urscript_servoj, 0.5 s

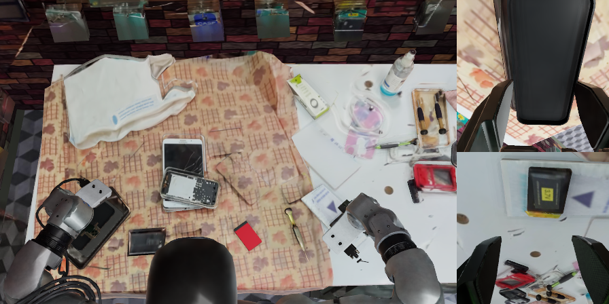R joints -73 -104 81 -10 -16 -18 56, 224 -330 100, 14 -22 -97, 80 60 -2, 57. L joints -64 77 -53 -4 -24 80 -58, 246 281 59, -1 0 -100, -64 -77 1, 52. Camera -5 -28 1027, 40 -2 -92, -4 -100 0
servoj([-1.2656, -1.8162, 1.4134, -0.1711, -0.2774, -0.3135, 0.9722]) # right
rq_move(78) # right
servoj([-1.1168, 1.3440, -0.9230, -0.0635, -0.4246, 1.3935, -1.0050]) # left
rq_move(93) # left

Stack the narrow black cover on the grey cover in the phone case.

servoj([-1.0023, 1.2638, -0.8790, 0.0244, -0.4241, 1.3160, -0.9065]) # left
rq_move(219) # left
